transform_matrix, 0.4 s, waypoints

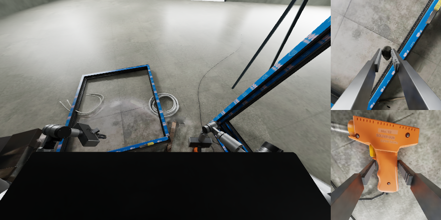R 366 -260 24, -17 -1 -98, 4 100 -1, 44. L 414 439 213, 25 -24 -94, -70 -71 -1, 20. Base. Camera 144 0 946, 57 0 -82, 0 -100 0
right matrix: -0.984 0.040 -0.174 0.366 0.041 0.999 -0.006 -0.260 0.174 -0.013 -0.985 0.024; gripper: 0.044
left matrix: 0.666 -0.702 0.252 0.414 -0.659 -0.712 -0.240 0.439 0.348 -0.006 -0.938 0.213; gripper: 0.020
base: 0.000 0.000 0.000

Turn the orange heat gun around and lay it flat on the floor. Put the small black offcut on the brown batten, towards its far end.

right matrix: -0.984 0.035 -0.173 0.366 0.037 0.999 -0.005 -0.259 0.173 -0.011 -0.985 0.024; gripper: 0.003
left matrix: 0.666 -0.702 0.252 0.415 -0.659 -0.712 -0.240 0.439 0.348 -0.006 -0.938 0.214; gripper: 0.008
